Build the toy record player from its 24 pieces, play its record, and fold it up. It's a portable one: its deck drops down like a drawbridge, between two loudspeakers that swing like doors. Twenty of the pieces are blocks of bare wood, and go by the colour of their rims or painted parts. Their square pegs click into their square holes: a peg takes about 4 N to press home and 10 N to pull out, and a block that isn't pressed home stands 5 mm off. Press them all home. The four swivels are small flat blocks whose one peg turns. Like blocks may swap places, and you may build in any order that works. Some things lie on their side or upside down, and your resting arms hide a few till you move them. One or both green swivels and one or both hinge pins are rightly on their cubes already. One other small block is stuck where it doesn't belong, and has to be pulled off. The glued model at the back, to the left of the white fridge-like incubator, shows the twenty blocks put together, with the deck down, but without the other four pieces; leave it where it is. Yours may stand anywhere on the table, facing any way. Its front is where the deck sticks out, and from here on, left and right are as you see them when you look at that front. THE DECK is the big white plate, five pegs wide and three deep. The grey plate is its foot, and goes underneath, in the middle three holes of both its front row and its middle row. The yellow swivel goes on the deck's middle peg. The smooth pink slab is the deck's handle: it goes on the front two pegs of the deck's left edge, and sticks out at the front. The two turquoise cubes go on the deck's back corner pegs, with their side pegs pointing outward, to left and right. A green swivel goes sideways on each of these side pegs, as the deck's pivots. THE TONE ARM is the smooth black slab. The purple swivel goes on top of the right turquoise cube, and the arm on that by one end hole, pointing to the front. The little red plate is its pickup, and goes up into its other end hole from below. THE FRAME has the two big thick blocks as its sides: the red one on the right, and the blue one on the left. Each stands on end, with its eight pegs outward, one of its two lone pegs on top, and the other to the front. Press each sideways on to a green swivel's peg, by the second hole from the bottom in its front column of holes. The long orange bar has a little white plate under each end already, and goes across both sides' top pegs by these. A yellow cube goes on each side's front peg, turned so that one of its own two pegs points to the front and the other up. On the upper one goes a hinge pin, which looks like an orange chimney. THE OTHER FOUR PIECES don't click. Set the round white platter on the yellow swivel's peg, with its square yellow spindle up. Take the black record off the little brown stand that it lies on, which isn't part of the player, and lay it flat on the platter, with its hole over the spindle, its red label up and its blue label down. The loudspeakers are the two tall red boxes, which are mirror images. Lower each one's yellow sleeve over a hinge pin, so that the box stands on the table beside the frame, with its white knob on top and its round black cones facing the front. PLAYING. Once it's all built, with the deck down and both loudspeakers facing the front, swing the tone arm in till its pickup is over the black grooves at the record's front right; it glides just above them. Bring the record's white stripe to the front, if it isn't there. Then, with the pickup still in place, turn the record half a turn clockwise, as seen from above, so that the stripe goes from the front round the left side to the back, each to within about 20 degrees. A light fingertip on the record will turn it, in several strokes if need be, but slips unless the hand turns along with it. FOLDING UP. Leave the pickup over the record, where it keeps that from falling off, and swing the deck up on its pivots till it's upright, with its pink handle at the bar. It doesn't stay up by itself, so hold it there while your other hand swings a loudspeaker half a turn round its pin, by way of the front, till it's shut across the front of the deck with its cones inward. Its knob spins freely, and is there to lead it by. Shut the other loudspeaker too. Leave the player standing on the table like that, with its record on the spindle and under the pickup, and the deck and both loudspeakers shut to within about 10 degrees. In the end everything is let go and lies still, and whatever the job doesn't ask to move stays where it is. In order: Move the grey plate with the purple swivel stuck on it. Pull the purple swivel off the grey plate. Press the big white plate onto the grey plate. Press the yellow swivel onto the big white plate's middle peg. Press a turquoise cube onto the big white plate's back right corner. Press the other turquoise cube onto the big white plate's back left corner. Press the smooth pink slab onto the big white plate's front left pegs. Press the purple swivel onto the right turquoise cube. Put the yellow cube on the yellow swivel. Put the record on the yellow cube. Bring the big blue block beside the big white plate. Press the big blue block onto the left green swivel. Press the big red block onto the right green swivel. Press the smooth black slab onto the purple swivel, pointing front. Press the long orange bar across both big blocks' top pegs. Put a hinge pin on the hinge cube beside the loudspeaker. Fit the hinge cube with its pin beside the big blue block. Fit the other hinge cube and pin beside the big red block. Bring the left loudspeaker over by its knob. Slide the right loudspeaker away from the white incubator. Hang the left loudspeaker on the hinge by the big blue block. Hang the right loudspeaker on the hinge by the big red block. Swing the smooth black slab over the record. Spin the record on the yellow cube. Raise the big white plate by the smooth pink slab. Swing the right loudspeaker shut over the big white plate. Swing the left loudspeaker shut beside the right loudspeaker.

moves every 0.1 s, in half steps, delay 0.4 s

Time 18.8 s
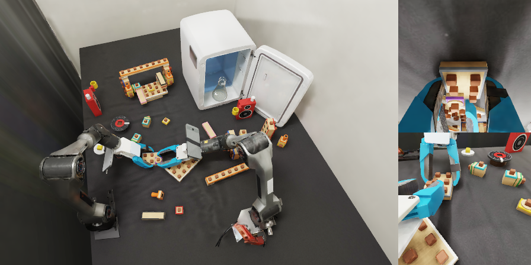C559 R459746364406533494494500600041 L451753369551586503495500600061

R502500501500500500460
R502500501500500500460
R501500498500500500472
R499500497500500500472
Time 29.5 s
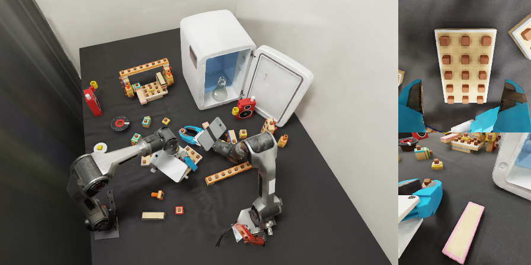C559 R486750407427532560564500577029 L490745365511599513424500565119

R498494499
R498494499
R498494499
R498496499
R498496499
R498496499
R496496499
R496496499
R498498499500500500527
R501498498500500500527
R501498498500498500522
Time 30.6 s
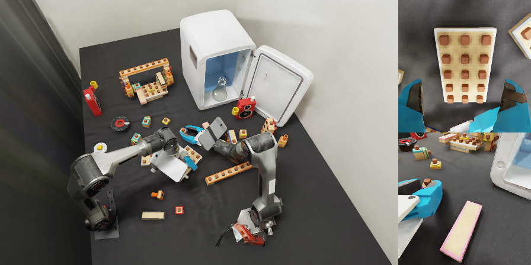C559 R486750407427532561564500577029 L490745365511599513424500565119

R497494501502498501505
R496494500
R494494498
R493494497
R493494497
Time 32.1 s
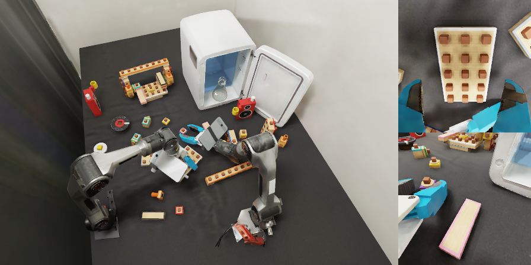C559 R487751407428533561564500577054 L490745365512598513424500565119

R499496502
R499496502
R499496502
R499496502
hold
L501512503
L503524503
L503534503
L501540503
L497540501
L496536499
L496530499
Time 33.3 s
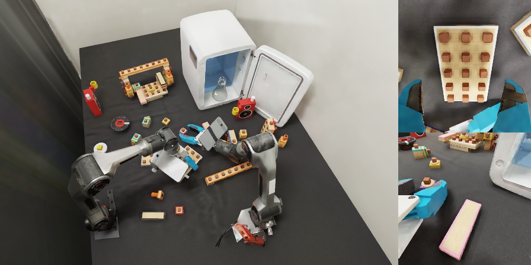C559 R487751407428533561564500577054 L491747366512598514424500565119

L496526499
L494518498
L493514495
L493510495
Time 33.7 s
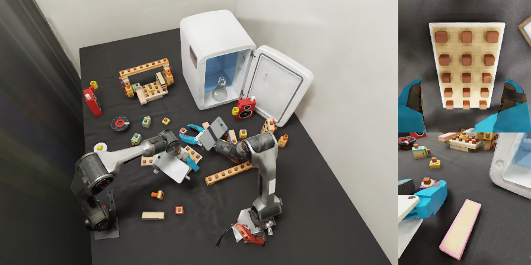C559 R487751407428533561564500577054 L492752366512598514424500565119

L493508495
L493508495
L493508495
L493508495
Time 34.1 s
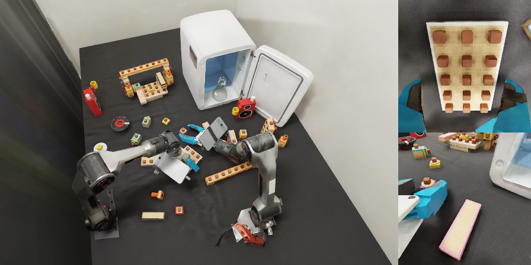C559 R487751407428533561564500577054 L492753367512598514424501565119

L495506496
hold
hold
hold
hold
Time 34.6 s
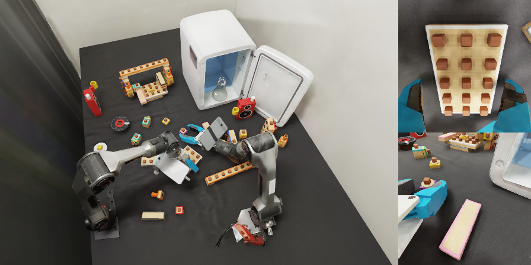C559 R487751407428533561564500577054 L491754366512598513424500566119

L500498500503500499460
L500498500503500499460
L500498500501500498460
L503498497498500499460
L503498497500500500460
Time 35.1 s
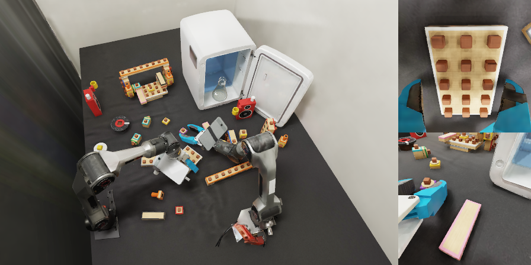C559 R487751407428532561564500577054 L491754366512598513424500565106

L503498497500500500460
hold
hold
hold
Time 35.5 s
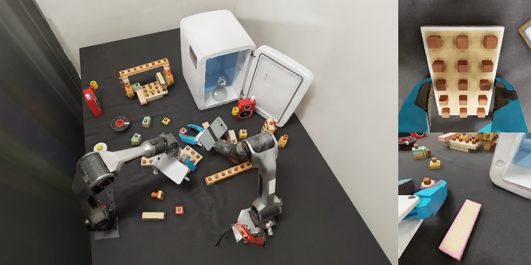C559 R487751407428532561564500577054 L490754367511598514424499565093

hold
hold
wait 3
R512470496502502501500
R523442489504502501500 L499498502498498499490
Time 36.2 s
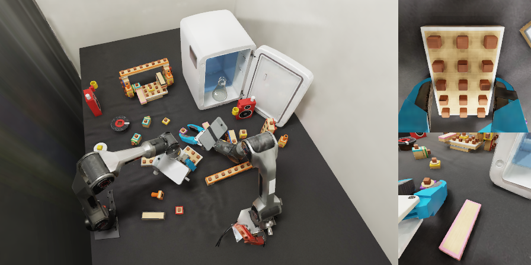C559 R487751407428532561564500577054 L490754366511598514424499565093

R529398515513506505500
R531374543521510508500
R530360556526514510500 L497464503501500498490
R532348563530516511500 L494430504500502500490
R535340554532516512500 L453410523501526503490
R541338551532516512500 L414404542500550504490
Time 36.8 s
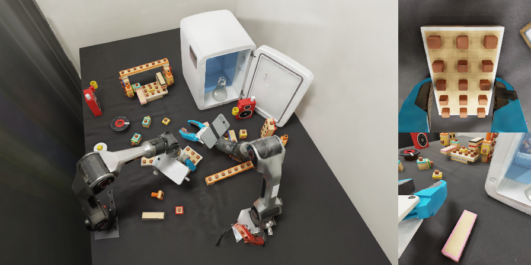C559 R489733410427523565566495575054 L490754366511599513424500565093

R545336540530516511500 L378428553504572506490
R546334532530516511500 L363452551507584505490
R549334523529516513500 L370474535507586503490
R550334514529516513500 L377492520506584500490
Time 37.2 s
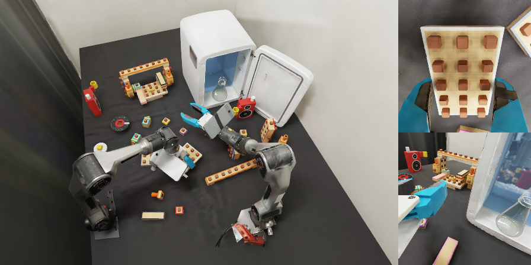C559 R492710417430507571570486570054 L485743369511599512431499572093

R554336503527516512500 L398520494503570499490
R555336495527516514500 L420538474496560499490
R559336486527514514500 L454552468494536498490
R559338479527514514500 L479554475494520498490
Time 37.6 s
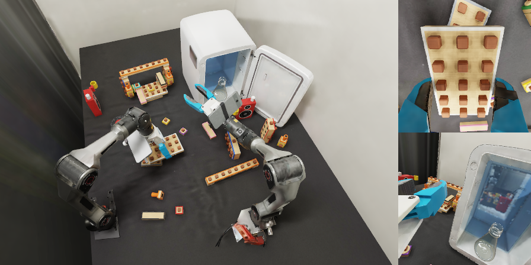C559 R498679420435487575576477561054 L461738378515599508474496596093

R561342469527514514500 L496536488497506497490
R560344460527514514500 L502520494
R561348450527512514500 L503510499
R561350444527512514500 L501508496
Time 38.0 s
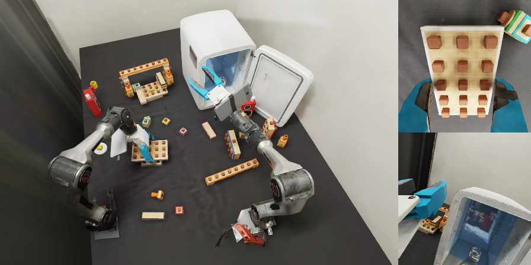C559 R504655418440472575580473554054 L452744373516599502494499600093

R562354436527512514500 L500508496
R561358429527512514500 L500508496
R562364421527512514500 L501506496
R562368414527510514500
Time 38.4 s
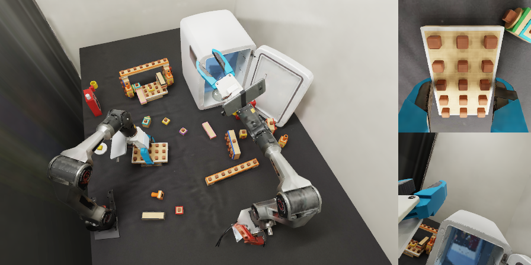C559 R511629409446455571584470545054 L453745373517599502495499600093

R563374406527510514500
R560380401525510514500
R559386394525508514500
R558392389525508514500
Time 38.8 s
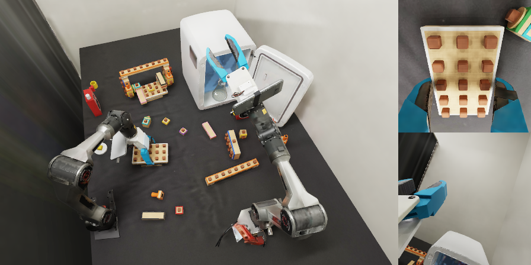C559 R520603394454438563589469534054 L453746373517598501494500600093

R556400384525508514500
R553406381525508514500
R553412375523506513500
R552418372523506513500
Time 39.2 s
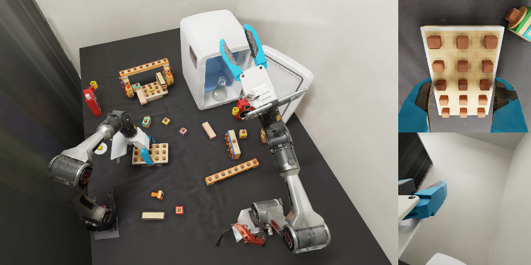C559 R527586377459427554591469527054 L453746373517598501494500600093

R550428367523506513500
R544434365523506513500
R545442363523506513500
R542444358524506511500
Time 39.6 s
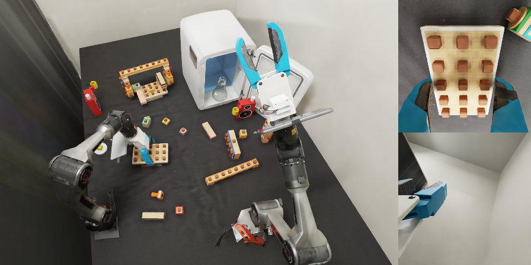C559 R534569354465416542594471520054 L453746373517598501494500600093

R539456361522504510500
R537464360522504510500
R536472358522504510500
R534476357520504510500
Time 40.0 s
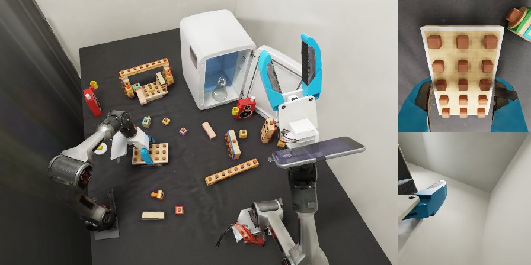C559 R540558327470408526595473513054 L453746373517598501494500600093

R530484357520504510500
R527488359520502510500
R525498360520502510500
R522502361518500509500
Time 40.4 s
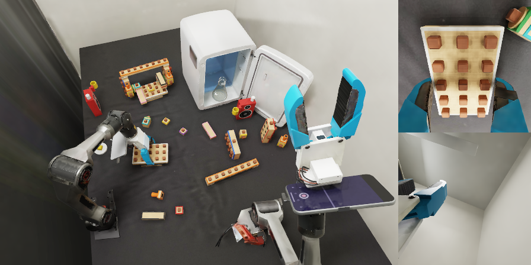C559 R545552299474404510597475508054 L453746373517598501494500600093

R519512362519500507500
R519518364519500505500
R501522464505504493500
R484520565491506484500
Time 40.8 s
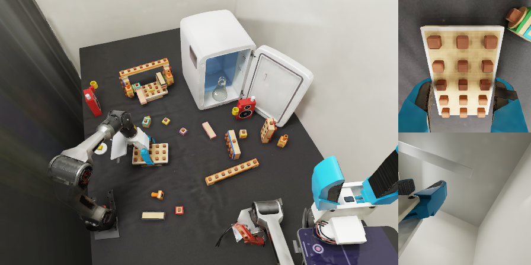C559 R548552267478403493598478502054 L453746373517598501494500600093

R459522651479508475500
R438526695473508471500
R417536704472506466500
R406548695473506464500
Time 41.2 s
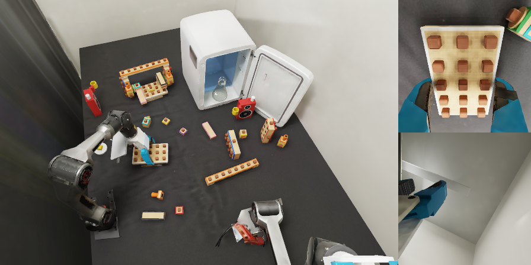C559 R549556251476405482597476500054 L453746373517598501494500600093

R393566665478502462500
R389578644481500461500
R380590626484496458500
R376600614486494456500
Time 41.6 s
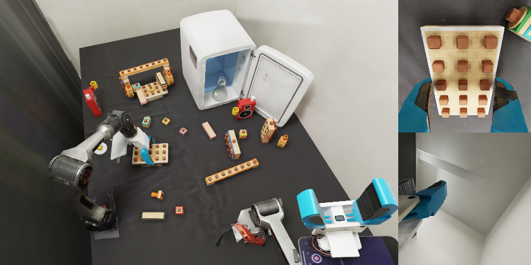C559 R537562280457410495590457503054 L453746373517598501494500600093

R374612596489492455500
R374622581491492456500
R377632561493490455500
R379638544495488456500
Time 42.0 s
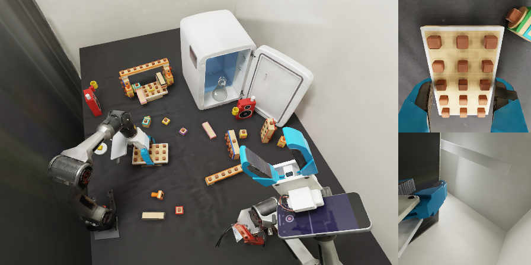C559 R522573295440420498580440509054 L453746373517598501494500600093

R418596531497490469500
R454554526498496482500
R481520523498502495500
R491510518
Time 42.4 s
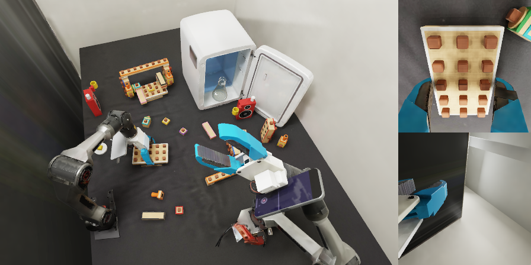C559 R503593303423437495562423516054 L453746373517598501494500600093

R492508527494504498500
R491508535493508497500
R492506527494504498500
R494504515
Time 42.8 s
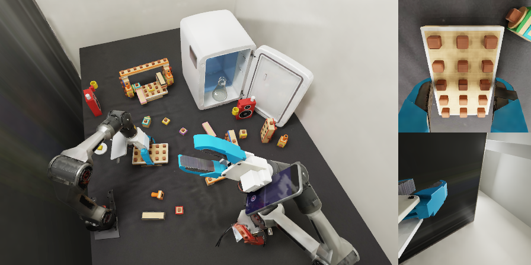C559 R498599302419442490556419517054 L453746373517598501494500600093

R497504507
hold
hold
R501498496
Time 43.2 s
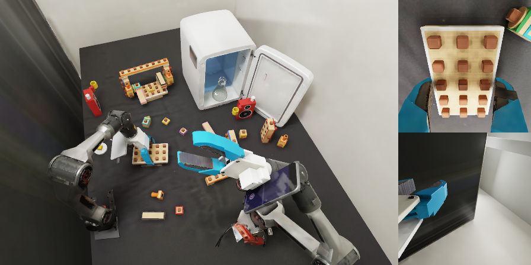C559 R497600306418443494556419517054 L453746373517598501494500600093

hold
hold
R470544493500494487500
R440592488501486475500
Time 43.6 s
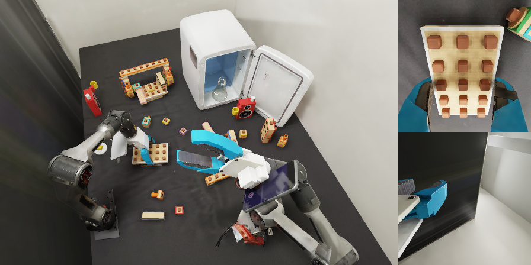C559 R497600306418443494555418517054 L453746373517598501494500600093

R420632481503480463500
R414652479505480457500
R424656457510476457500
R438656438512472457500
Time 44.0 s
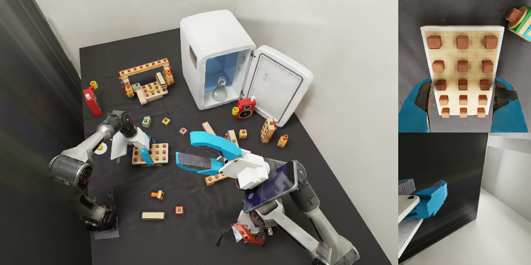C559 R492608305415449489548415522054 L453746373517598501494500600093

R452658429513470460500
R461658428511468459500
R471664434507470460500
R477666440503472458500
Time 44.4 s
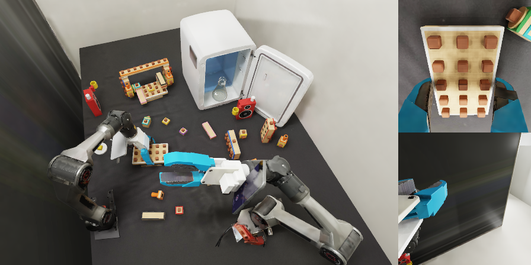C559 R481630301407468479526407526054 L453746373517598501494500600093

R483670466493482457500
R486672486487490455500
R491672512477500453500
R495672526471508453500
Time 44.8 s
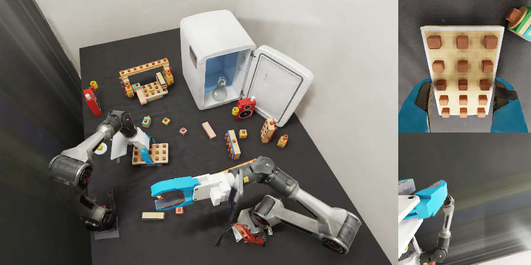C559 R475656291407490464499404528054 L453746373517598501494500600093

R504672534465514451500
R511672538463518450500
R524672533459520449500
R535670526458522448500
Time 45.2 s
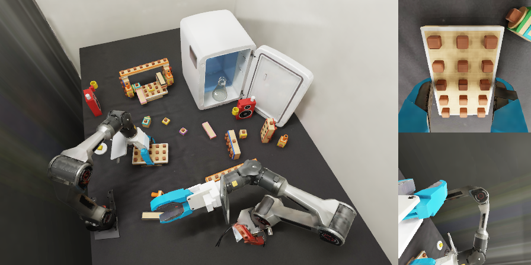C559 R474684291409509461474412539054 L453746373517598501494500600093

R538662518442528449500
R539652515430536448500
R516610519422542458500
R496568528420548468500
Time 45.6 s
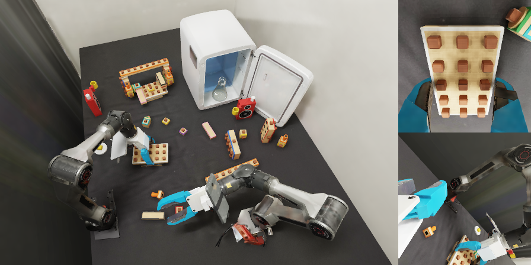C559 R477715296410529466456438565054 L453746373517598501494500600093

R480536535431546479500
R478524537440542484500
R483518528456532488500
R491516518465524491500
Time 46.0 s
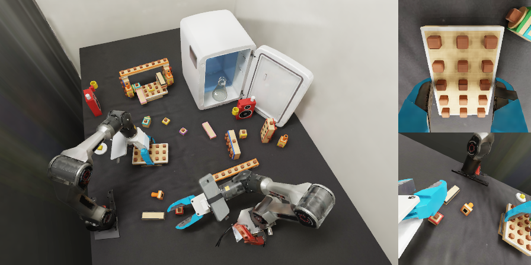C559 R481732298412537471462478590054 L453746373517598501494500600093

R496510505481512495500
R499506497491504497500
R501502492
R502502490
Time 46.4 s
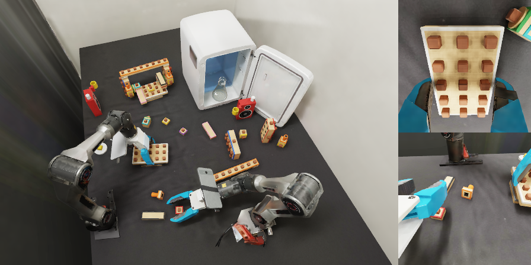C559 R477735305409537481482507598054 L453746373517598501494500600093

R501502492
R501502492
R502500494
R502500494
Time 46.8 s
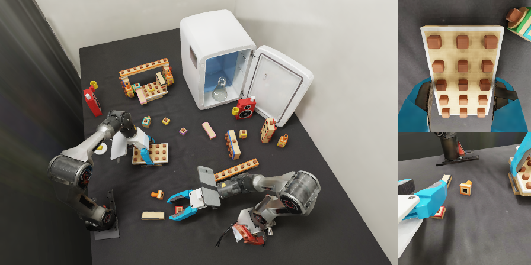C559 R477736305409537482485511598054 L453746373517598501494500600093

R501500496
hold
hold
hold
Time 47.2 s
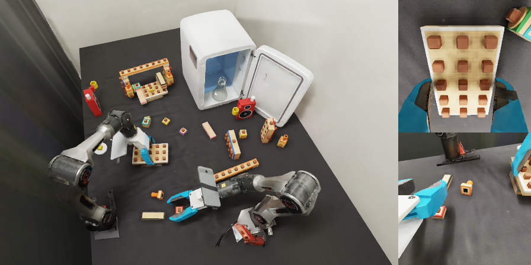C559 R477736305409537481485512598054 L453746373517598501494500600093

hold
hold
hold
L498500499
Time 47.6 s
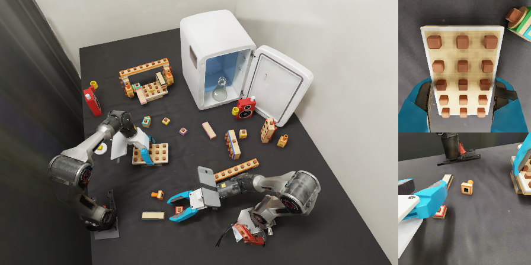C559 R477736305409538481484512598054 L453746373517598501494500600093

L496500499
L496502499
L498506499
L498508499
L500508500
L500510500
L502508501
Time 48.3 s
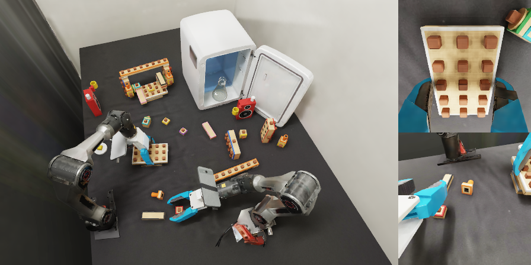C559 R477736305409538481484512598054 L452747372517598501494500600093

L502508501
L500510500
L500510500
L498510499
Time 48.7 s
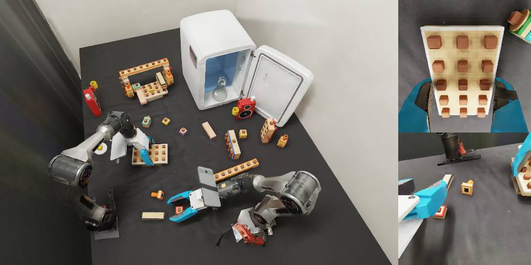C559 R477736305409538481484512598054 L452748373517598501494500600093

L499510497
L499510497
L499510497
L499510497
L499510497
L498508499
L498508499
L498508499
L498508499
L498508499
L496508499
L499500497
L501490496
L501492498
L503492499
L503496499
L503498499
L504500500
L504504500
L504506500
L506510500
L506510500
L506508500
L506508500
L504508500
L504508500
L506508500
L506508500
L506508500
L506508500
L504508500
L504508500
L506508500
L506508500
L502494501
L500478500
L500480500
L501482503
L500486504
L502490505501502503490
L500492504
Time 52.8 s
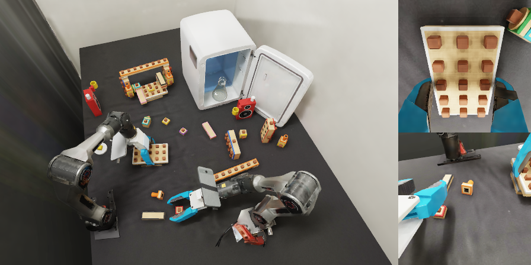C559 R477736305409538481484512598054 L453748373518598501494500600093

L503490503
L503490503
L503490503
L501490503
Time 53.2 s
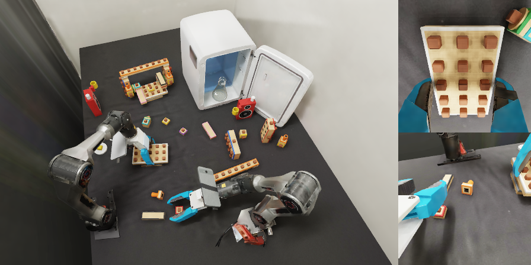C559 R477736305409538481484512598054 L453747373517598501494500600093

L501490503
L501490503
L502492501
L502496501
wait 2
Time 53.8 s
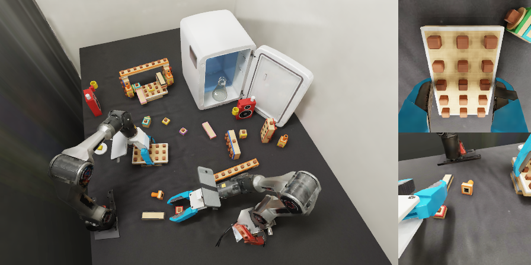C559 R477736305409538481484512598054 L453747373517599501495500600093

hold
L499498502503500499490
L497498501503498497490
L497502501
L496508499
L498510499
L500510500
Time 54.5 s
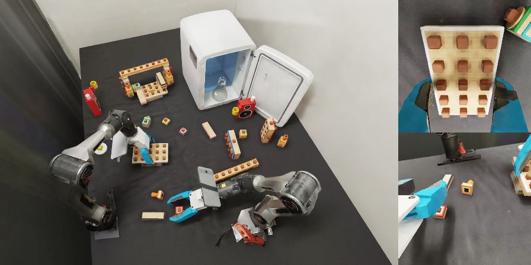C559 R477736305409538481484512598054 L453746373517599501495500600093

L500510500
L500510500
L500512500
L500512500
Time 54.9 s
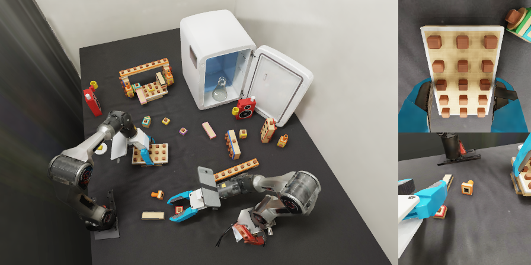C559 R477736305409538481484512598054 L453747373517599502495499600093

L498512499
L498512499
L497510497
L497510497
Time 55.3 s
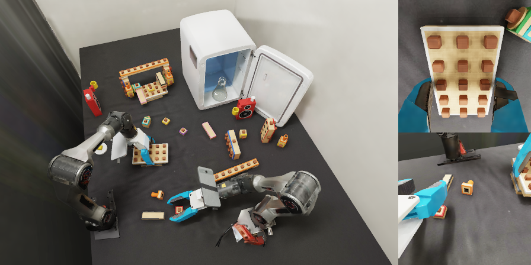C559 R477736305409538481484512598054 L453747373517598502495499600093

L496510499
L498506499
hold
hold
